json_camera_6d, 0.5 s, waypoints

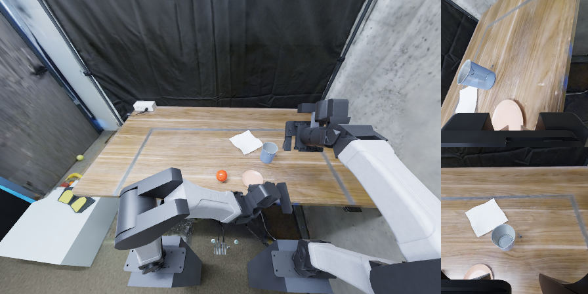R 282 3 567, 1 -8 100, 100 3 0, 74. L 160 173 631, 56 -14 82, 25 97 -1, 18. Camera 636, 0 -68 -73
{"right": {"position": [0.282, 0.003, 0.567], "rotation": [0.033, -0.996, -0.084, 0.999, 0.033, -0.004], "gripper": 0.074}, "left": {"position": [0.160, 0.173, 0.631], "rotation": [0.793, -0.208, -0.572, 0.248, 0.969, -0.008], "gripper": 0.018}}

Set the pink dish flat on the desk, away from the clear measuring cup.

{"right": {"position": [0.282, 0.003, 0.567], "rotation": [0.033, -0.996, -0.084, 0.999, 0.033, -0.004], "gripper": 0.074}, "left": {"position": [0.166, 0.182, 0.637], "rotation": [0.803, -0.166, -0.573, 0.203, 0.979, -0.001], "gripper": 0.019}}
